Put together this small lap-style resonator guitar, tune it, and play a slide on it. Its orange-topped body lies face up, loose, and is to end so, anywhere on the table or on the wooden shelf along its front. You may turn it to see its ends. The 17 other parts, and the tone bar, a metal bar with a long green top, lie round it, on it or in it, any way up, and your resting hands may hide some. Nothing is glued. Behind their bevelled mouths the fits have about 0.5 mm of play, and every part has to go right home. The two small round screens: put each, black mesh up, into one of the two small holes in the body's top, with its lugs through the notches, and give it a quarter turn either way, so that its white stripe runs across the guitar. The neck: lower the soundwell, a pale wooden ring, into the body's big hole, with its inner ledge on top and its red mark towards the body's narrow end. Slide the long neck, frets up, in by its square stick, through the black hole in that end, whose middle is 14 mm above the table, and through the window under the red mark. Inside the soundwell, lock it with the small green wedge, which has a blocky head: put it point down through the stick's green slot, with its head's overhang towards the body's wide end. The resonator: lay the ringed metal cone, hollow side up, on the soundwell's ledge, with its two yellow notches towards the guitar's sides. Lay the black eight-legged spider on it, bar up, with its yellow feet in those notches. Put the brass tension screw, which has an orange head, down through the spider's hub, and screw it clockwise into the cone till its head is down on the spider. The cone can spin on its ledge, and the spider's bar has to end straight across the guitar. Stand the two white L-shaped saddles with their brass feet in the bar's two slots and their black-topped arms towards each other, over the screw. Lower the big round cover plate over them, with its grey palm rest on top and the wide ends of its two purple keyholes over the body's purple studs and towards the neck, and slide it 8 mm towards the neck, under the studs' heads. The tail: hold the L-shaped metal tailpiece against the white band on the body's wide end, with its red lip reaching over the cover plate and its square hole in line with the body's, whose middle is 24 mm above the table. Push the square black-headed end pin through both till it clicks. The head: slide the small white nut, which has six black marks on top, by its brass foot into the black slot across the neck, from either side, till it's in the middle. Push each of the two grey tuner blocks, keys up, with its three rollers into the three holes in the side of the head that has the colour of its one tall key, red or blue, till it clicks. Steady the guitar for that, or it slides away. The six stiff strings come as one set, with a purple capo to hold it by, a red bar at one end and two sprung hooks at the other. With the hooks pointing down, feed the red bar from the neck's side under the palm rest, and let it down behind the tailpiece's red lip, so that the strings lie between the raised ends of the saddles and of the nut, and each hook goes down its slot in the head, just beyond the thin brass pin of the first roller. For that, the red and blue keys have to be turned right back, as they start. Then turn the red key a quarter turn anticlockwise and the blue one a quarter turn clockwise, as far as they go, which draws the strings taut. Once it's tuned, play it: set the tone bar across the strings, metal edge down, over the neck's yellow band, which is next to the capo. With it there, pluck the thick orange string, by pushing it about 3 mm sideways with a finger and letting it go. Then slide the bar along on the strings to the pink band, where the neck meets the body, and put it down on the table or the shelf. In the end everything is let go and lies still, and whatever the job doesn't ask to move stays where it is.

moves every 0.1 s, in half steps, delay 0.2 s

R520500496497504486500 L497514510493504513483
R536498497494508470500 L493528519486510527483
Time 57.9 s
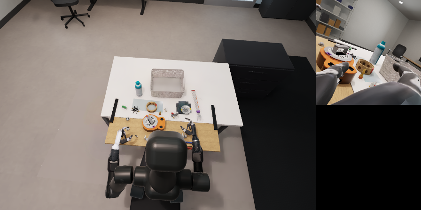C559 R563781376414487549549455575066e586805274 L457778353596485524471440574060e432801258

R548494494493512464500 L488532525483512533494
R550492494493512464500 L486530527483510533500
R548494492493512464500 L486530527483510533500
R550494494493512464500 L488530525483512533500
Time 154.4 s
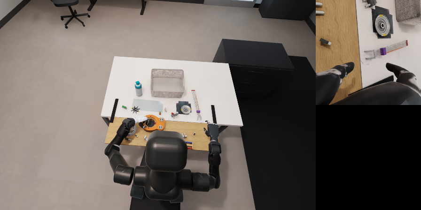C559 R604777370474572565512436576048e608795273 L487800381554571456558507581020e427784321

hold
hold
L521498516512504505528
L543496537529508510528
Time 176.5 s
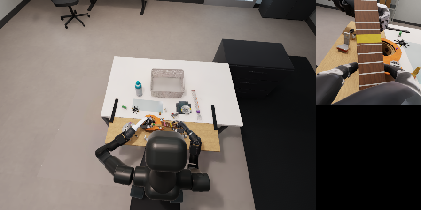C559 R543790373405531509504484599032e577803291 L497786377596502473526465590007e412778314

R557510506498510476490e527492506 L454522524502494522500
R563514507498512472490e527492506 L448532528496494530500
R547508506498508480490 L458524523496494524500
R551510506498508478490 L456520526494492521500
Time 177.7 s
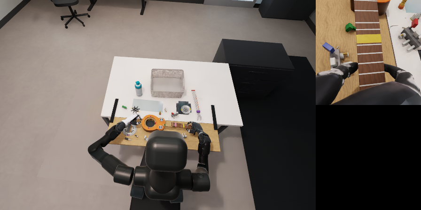C559 R576800376437575522517485597032e593799291 L473801389590537479525494597007e405765318

R519522507497506484490 L487520515485494507500
R517528507499506482490 L493524515482492503500
R513530507499506484490e474510500 L497526512482494503500
R506524504497504488490e468510503 L501518508488496503500
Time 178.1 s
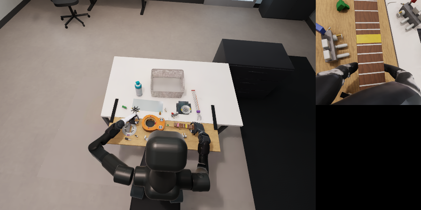C559 R581805377449582524521484597032e592799291 L469806392590539479519508598007e406764320

R488516503 L506512506494498502500
R484512503 L510512501
R484510503 L512514499e505492512
R486510503 L510514499e505490514
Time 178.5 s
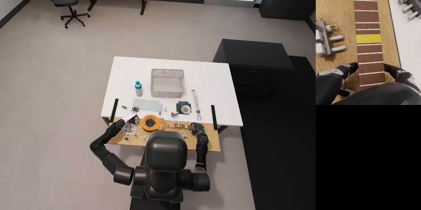C559 R582808378454586524522485596032e589800291 L470809393590539478517514597007e408764322

R484510501e468508501 L510512501498500502500
R486510501e466510501 L510510503
R484508501 L510506501
R492504501 L506506500
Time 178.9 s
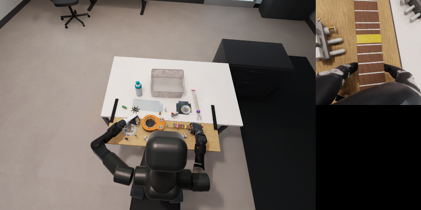C559 R579810378455586524521484596032e586801291 L472811393590539478517515597007e409763324

Le500492506
Le498490506
hold
L498496504
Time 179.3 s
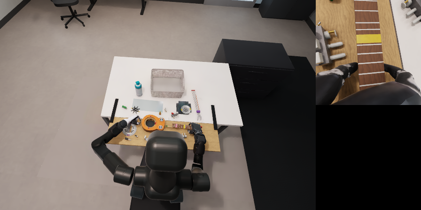C559 R578810378454586524521484596032e583802291 L473812392590538478517517597007e409763324

hold
hold
hold
hold
hold
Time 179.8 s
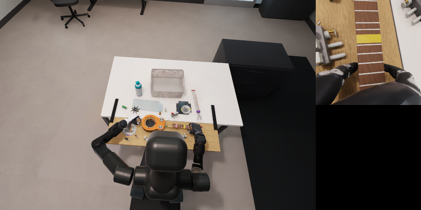C559 R578811378454586524521485596032e583802291 L473812393589539478517516597007e409763325

R498498502502504500490 L506502502
R496498502 L510502505498498500500
R494496502504502502490 L510500503
R496496502 L514500501
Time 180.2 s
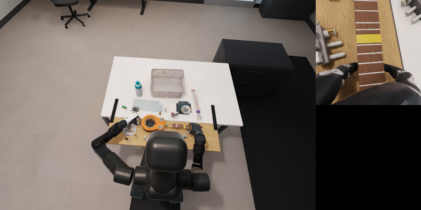C559 R578811378455586524522484596032e583802291 L473812393590539479516516597007e410763325

L514500499
Re488502503 L512500497e501488510
Re488502503 L508500495e499486508
L504500498
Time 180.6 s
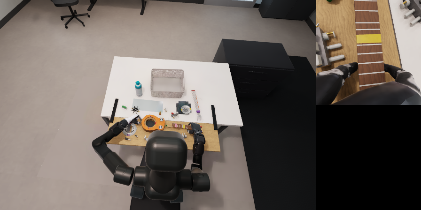C559 R578810378455585526523483596032e582802291 L474812394590539480515517597007e410762326

hold
hold
hold
hold
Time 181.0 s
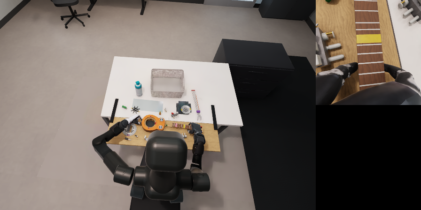C559 R578810379455585527524483596032e581803291 L475812394590539479516517597007e411761327

hold
hold
R502500498498498500490
hold
hold
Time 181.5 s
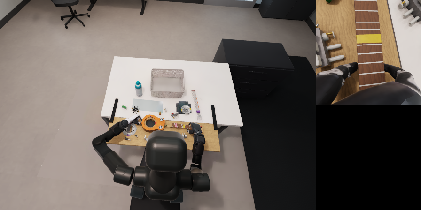C559 R578810378454585526523484596032e580803291 L475812394590539479516517597007e411761327

hold
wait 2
R494500500500498502490
R488498503
R492498505502498502490
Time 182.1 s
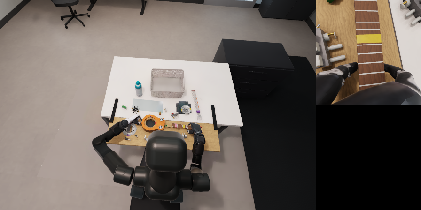C559 R577810378454585525523484596032e580803291 L475812394590539479516517597007e411761327

R492500503
R490502501 Le499484508
R484502499 Le499482510
R480500502
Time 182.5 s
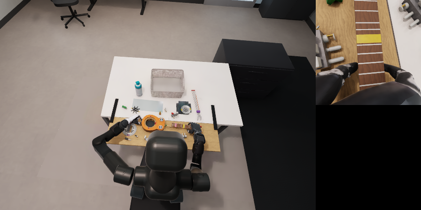C559 R577810379454585526522483596032e580803291 L475812393590538479516517597007e411761327

R480500502
R478500502
R480500502
R486500501 Le499482510
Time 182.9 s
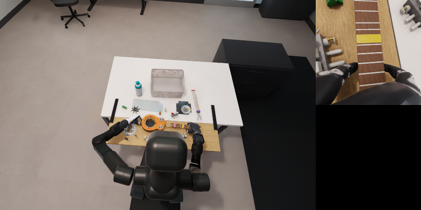C559 R574810379454585526522483596032e579803291 L475812393589539478516517597007e410759328

R486498501 Le499480510
R486498501e478500506
R480498504e475502508
R478498504
